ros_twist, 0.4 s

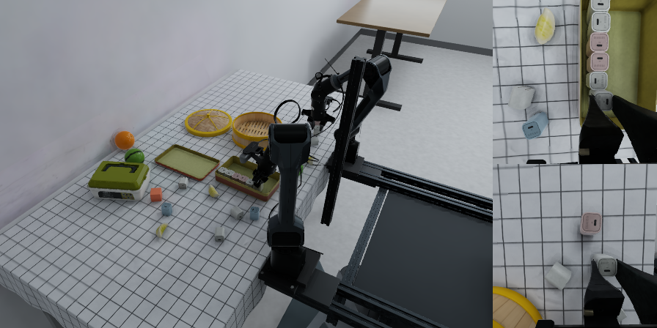R 146 -413 34, 1 -31 -95, -100 2 -1, 29. L 199 56 54, 34 -3 -94, -7 -100 1, 29. Camera -213 932 875, 37 -70 -61, -88 -47 1

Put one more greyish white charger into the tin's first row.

right_twist: {linear: {x: 0.000, y: 0.000, z: 0.000}, angular: {x: 0.00, y: 0.00, z: 0.00}}
right_gripper: {position: 0.017}
left_twist: {linear: {x: 0.000, y: -0.001, z: -0.002}, angular: {x: 0.00, y: 0.00, z: 0.00}}
left_gripper: {position: 0.017}
